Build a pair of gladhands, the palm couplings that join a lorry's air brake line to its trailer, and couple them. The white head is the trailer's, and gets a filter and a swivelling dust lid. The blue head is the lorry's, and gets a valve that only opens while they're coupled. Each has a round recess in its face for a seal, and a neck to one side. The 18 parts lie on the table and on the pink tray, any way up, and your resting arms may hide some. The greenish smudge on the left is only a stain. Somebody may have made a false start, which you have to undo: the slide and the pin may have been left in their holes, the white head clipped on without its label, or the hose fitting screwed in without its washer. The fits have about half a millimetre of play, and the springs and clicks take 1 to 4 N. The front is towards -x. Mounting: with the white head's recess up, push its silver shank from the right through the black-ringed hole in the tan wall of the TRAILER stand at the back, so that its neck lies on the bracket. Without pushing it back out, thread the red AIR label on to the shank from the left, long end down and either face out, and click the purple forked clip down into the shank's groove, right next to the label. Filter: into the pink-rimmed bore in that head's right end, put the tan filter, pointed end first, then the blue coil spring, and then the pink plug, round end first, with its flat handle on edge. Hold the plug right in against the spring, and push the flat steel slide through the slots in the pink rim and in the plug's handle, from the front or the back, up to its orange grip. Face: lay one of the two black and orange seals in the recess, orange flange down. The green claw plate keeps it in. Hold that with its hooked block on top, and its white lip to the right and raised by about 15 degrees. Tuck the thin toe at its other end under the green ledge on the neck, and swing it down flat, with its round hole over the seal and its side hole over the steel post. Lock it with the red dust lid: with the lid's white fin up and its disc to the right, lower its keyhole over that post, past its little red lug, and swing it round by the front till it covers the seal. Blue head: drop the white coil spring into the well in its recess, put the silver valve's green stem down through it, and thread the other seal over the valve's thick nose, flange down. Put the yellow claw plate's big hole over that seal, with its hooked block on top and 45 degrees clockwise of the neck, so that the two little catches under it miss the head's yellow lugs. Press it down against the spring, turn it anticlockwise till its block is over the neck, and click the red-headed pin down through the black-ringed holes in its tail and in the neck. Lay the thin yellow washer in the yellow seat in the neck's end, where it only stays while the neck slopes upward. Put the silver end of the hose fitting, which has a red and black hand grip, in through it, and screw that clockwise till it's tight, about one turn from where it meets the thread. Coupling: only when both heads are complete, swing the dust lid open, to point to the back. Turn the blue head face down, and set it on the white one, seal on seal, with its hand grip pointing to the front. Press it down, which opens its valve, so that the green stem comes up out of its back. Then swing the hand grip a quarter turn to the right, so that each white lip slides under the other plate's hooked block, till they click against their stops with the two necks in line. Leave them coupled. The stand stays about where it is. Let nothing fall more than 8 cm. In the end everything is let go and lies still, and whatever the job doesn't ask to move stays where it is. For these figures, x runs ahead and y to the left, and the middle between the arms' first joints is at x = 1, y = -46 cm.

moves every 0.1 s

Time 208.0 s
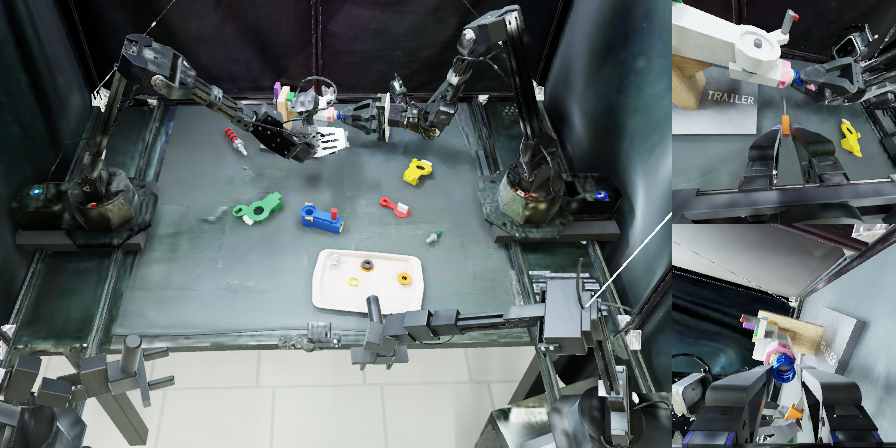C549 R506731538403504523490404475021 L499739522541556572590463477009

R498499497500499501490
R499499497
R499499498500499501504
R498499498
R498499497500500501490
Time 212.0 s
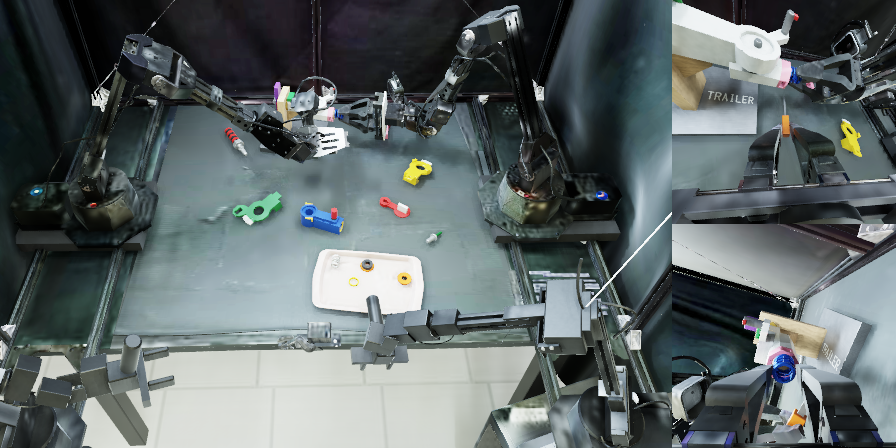C549 R504731539403503523491404474021 L499739522541556572590463477009

R498501497500500500490
R499502497
R499502496500499500504
R499502497
R499501498500499501490
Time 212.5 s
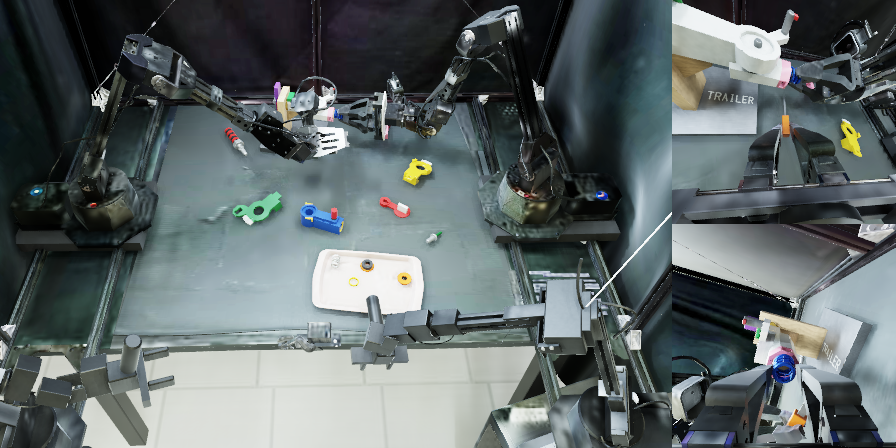C549 R504731538403503523491404475021 L499739522541556572590463477009

R499501497
R499502498499500500504
R499502498
R499502497499500500490
R499502498
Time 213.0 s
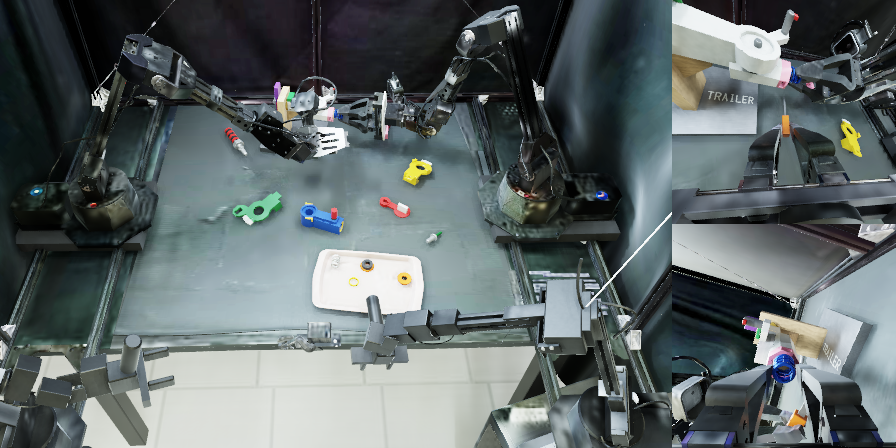C549 R504731538403503523491404475021 L499739522541556572590463477009

R499502497500499500504
R499502497
R499502497500499500490
R499501498
R499501498499500500504
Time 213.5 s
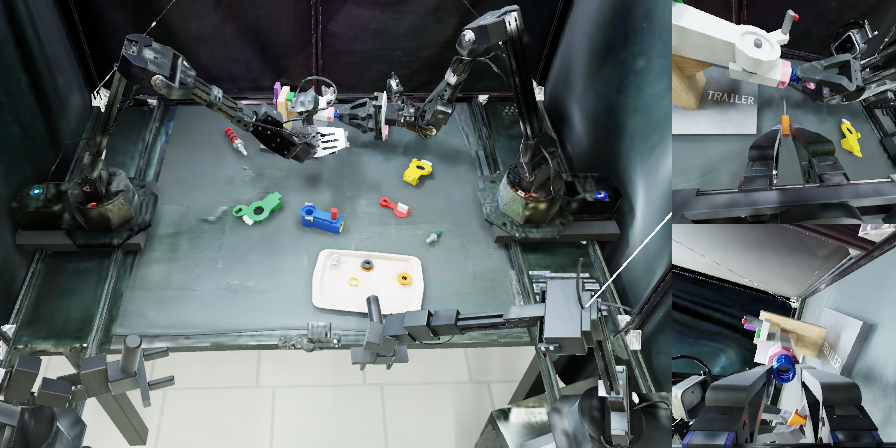C549 R504731538403503523491404475021 L499739522541556572590463477009

R500501499
R499501498500500500490
R499501498
R499501498500500500504
R500501498
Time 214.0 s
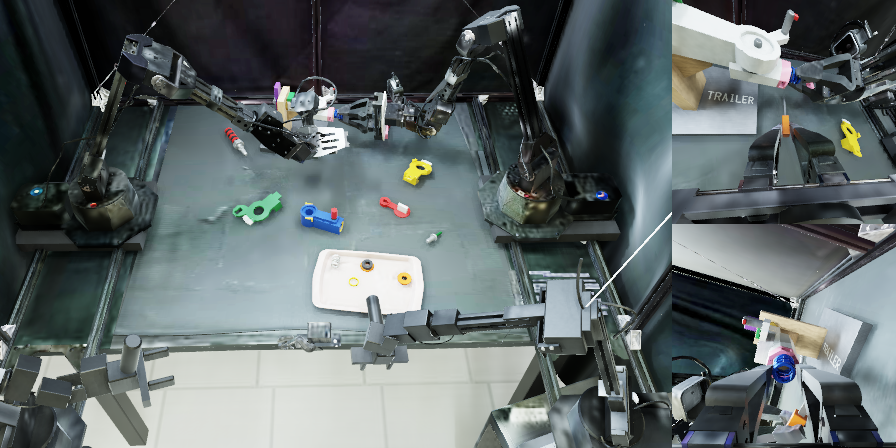C549 R504731538403503523491404475021 L499739522541556572590463477009

R500501498500500500490
R500501498
R500501497500499500504
R500501498
R500501498500500500490
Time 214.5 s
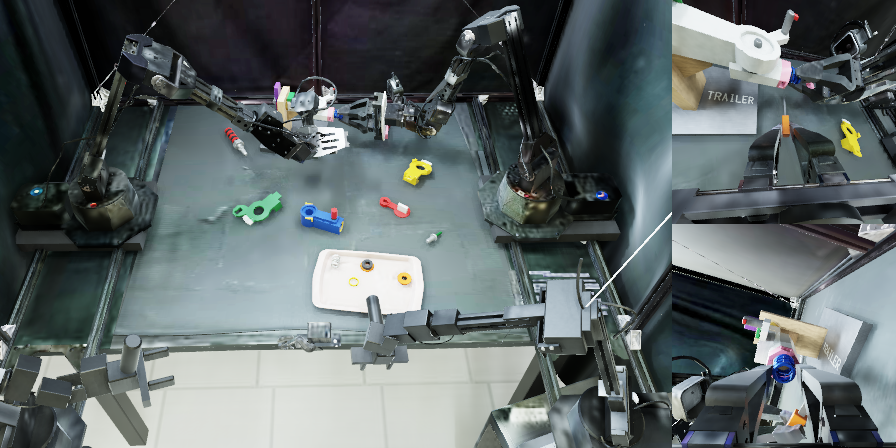C549 R504731538403503523491404475021 L499739522541556572590463477009

hold
R500501498500500500504
R500501498
R500501497500499500490
R500502498
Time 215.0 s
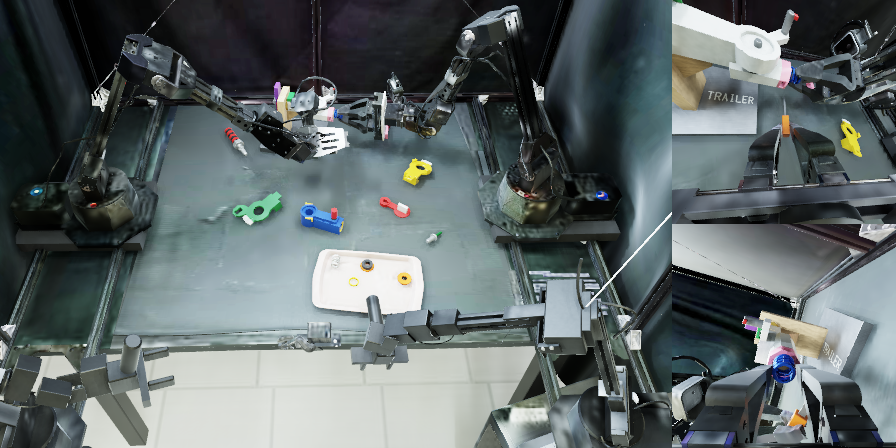C549 R504731538403503523491404475021 L499739522541556572590463477009

R500502498500500500504
R500502499
R500502498500500500490
R501503499
R500503499499500500504
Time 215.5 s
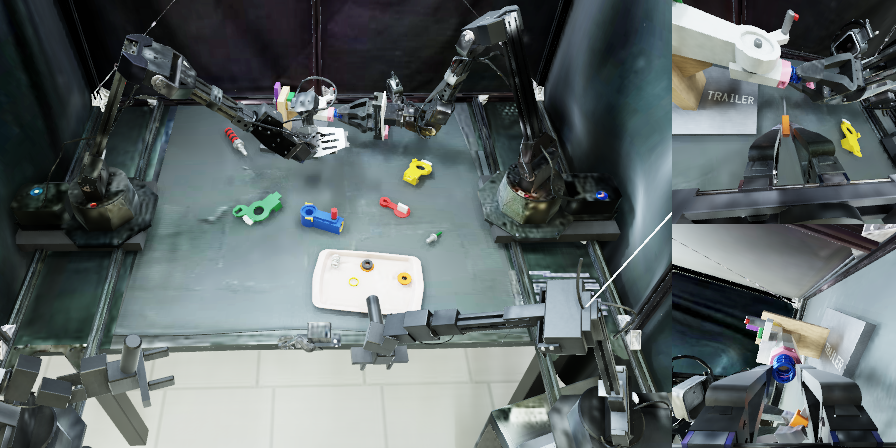C549 R504730538403502523492404474021 L499739522541556572590463477009

R501503499
R500503499499499499490
R500503499
R501503499499500499504
R501502500
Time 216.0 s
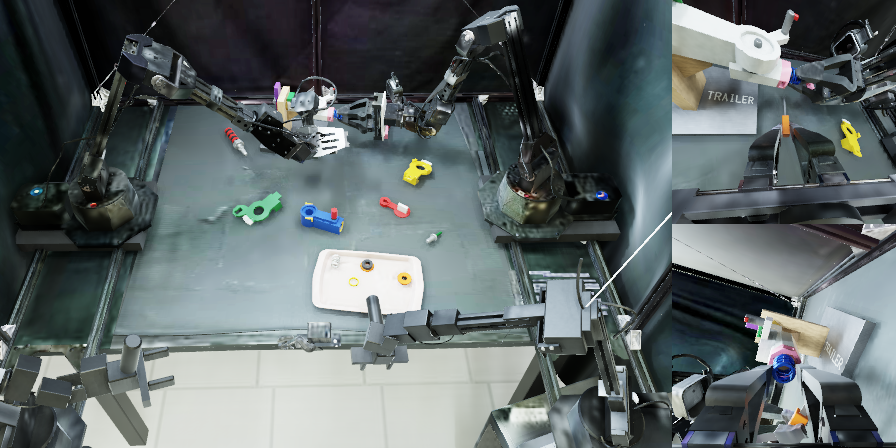C549 R504730538403503522491404474021 L499739522541556572590463477009

R500502500499500500490
R503503499
R504503498500500500504
R504503498
R504504499499500499490
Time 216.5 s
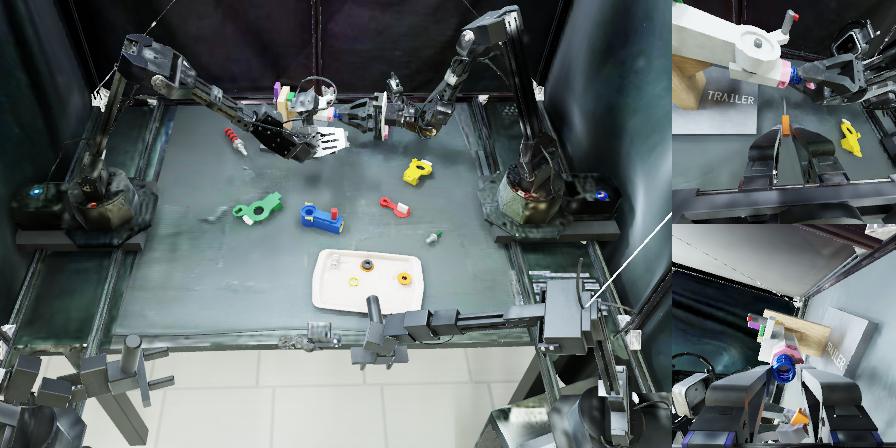C549 R504730538402502522492404474021 L499739522541556572590463477009

R503505499
R502504500499500499504
R502504500
R503504500499501499490
R503504500
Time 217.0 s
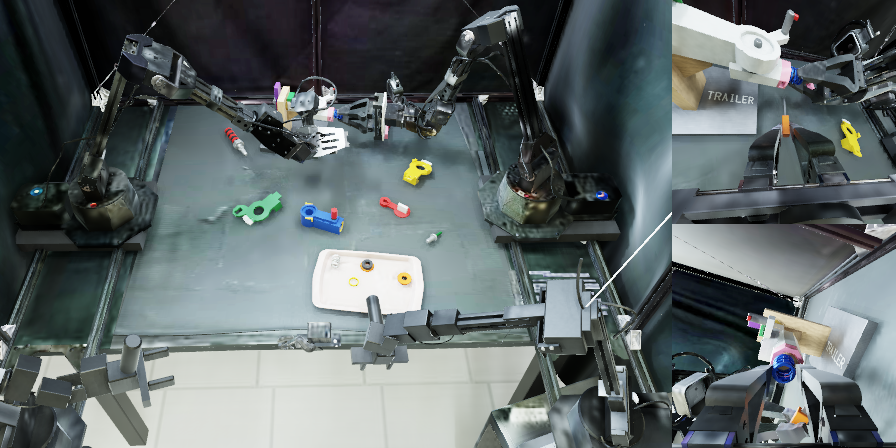C549 R504730537402502522492404474021 L499739522541556572590463477009

R503504500499500499504
R502504500
R503504500499500499490
R503504501
R502504500499501499504
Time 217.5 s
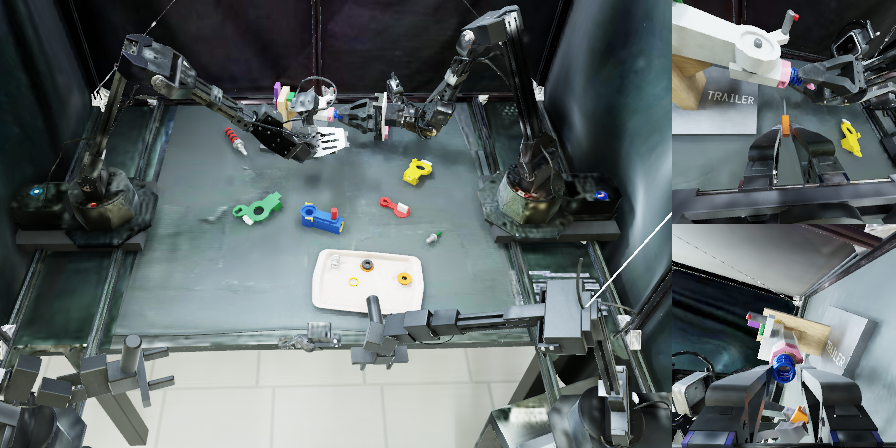C549 R504730537402502522492404474021 L499739522541556572590463477009

R502504500
R503504500499500499490
R503504500
R502504500499500499504
R502504500
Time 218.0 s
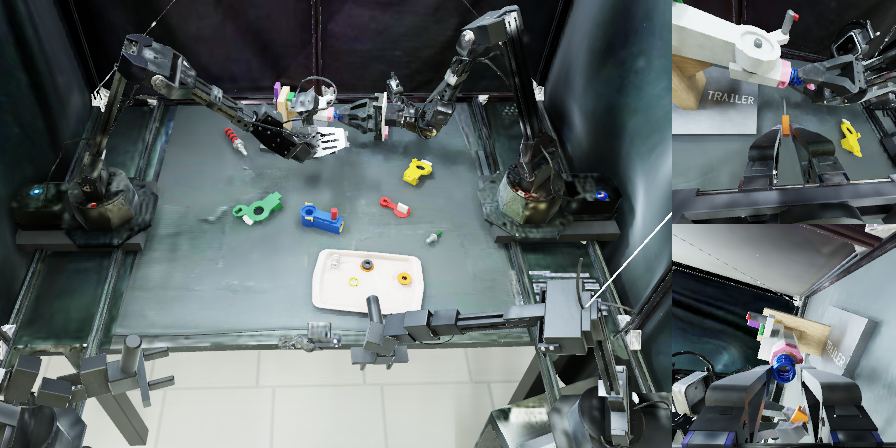C549 R504730537402502522492404474021 L499739522541556572590463477009

R502504500499501499490
R503504501
R503504500499500499504
R502504499
R502504500499500499490
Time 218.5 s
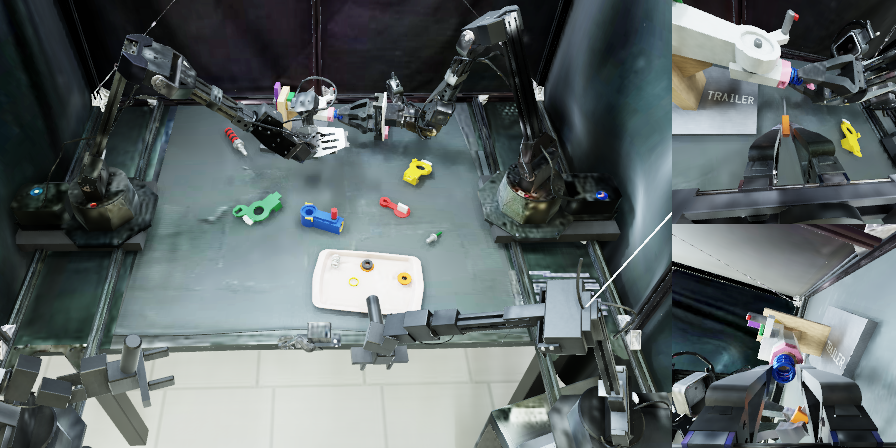C549 R504730537402502522492404474021 L499739522541556572590463477009

R502504500
R502504500499501499504
R503504500
R503504500499501499490
R503504500
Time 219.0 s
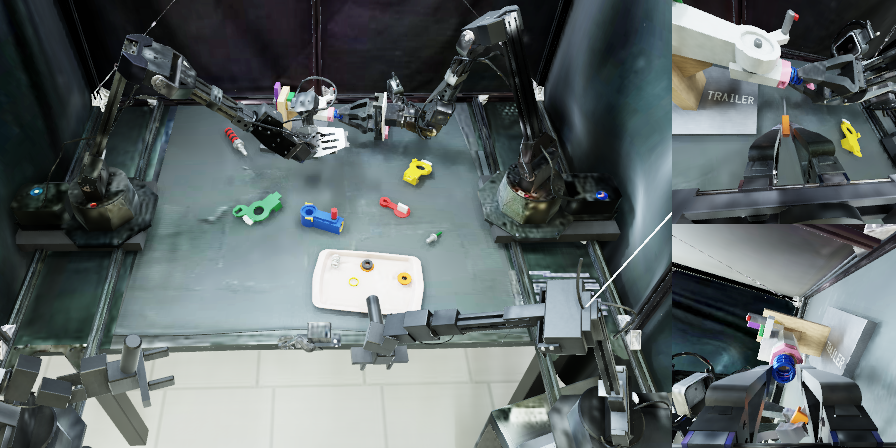C549 R504730537403502522492404474021 L499739522541556572590463477009

R502504500499500499504
R502504500
R502504499499500499490
R503504500
R503504500499500499504
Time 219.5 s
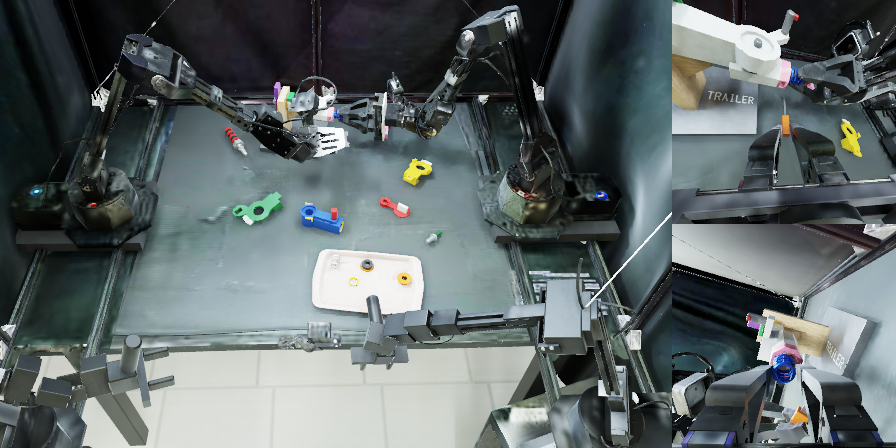C549 R504730537402502522492404474021 L499739522541556572590463477009

R503504500
R502504500499500499490
R502504500
R502504500499501499504
R503505501
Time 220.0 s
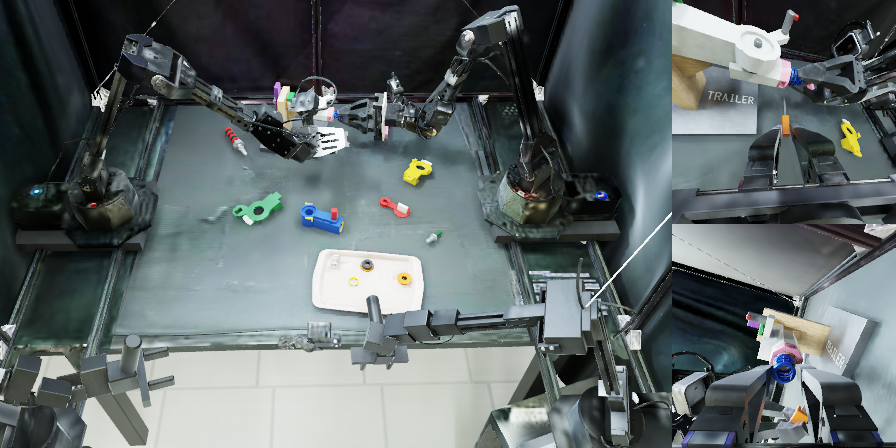C549 R504730537402502522492404474021 L499739522541556572590463477009

R504505501499501499490
R503505500
R503505500499500499504
R503505500
R503505500499501499490
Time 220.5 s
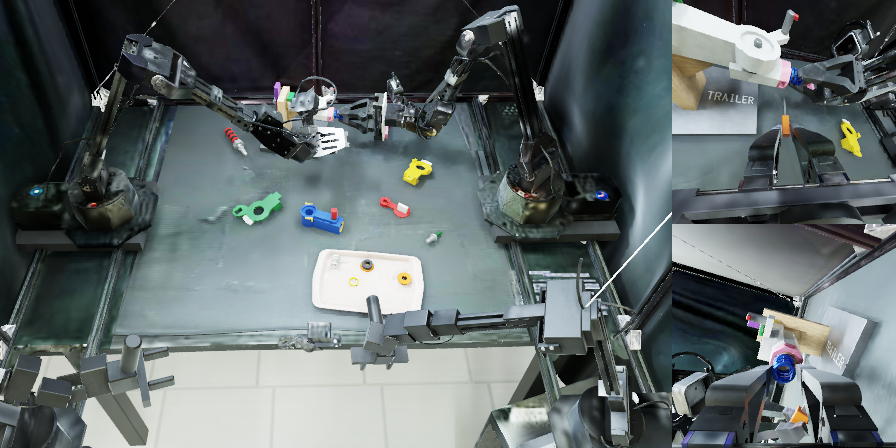C549 R504730537402502522492404474021 L499739522541556572590463477009

R504505500
R503505500499500499504
R503505500
R503505500499500499490
R503505501
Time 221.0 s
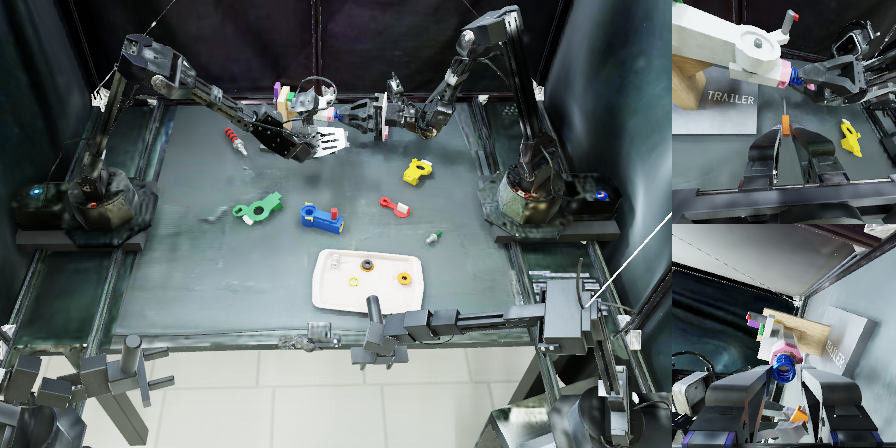C549 R504730537402502522492404474021 L499739522541556572590463477009

R503505501499501499504
R503506501
R503505501499501499490
R503506500
R503505500499501499504
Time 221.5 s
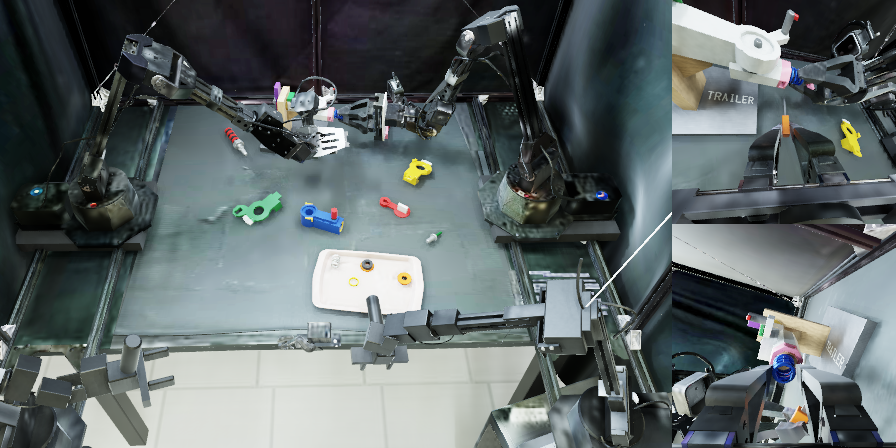C549 R504730537403502522492404474021 L499739522541556572590463477009

R503505501
R503505500499500499490
R502505499
R503505500499500499504
R503505500
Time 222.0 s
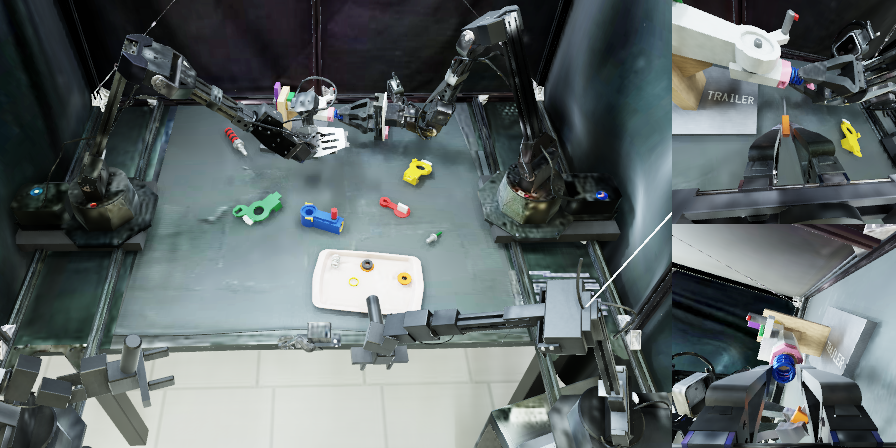C549 R504730537403502522492404474021 L499739522541556572590463477009

R503505500499501499490
R503505501
R503506500499500498504
R503506500
R503505500499500499490
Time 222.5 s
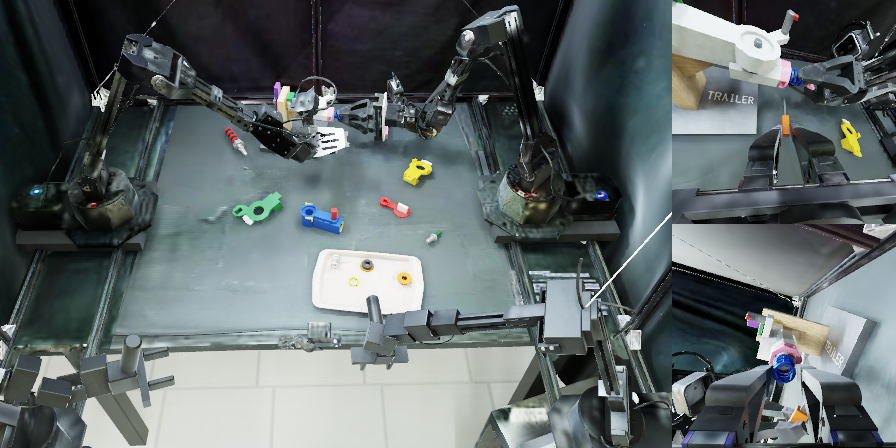C549 R504730537402502522492404474021 L499739522541556572590463477009

R503504501
R503505501499501499504
R503505501
R503505501499501499490
R503505501
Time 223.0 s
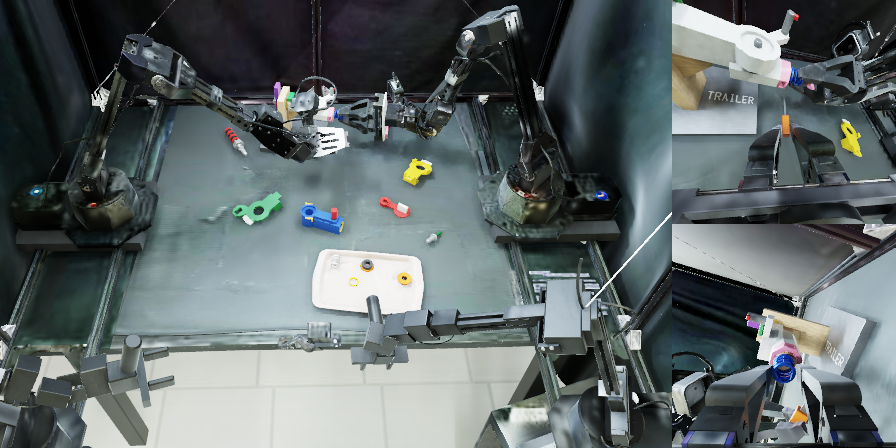C549 R504730537403502522492404474021 L499739522541556572590463477009

R503505500499500499504
R503505500
R503505500499501499490
R503505501
R503505501499501499504
